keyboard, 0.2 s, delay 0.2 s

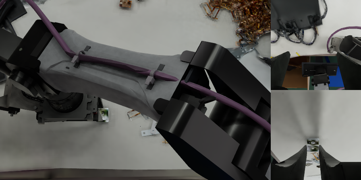R -87 674 206, 1 100 0, 1 0 100, 22. L -307 396 270, 0 90 44, 100 -1 2, 87. Camera 703, -2 94 35, 100 2 0

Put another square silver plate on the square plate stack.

R> a1 f1 x22
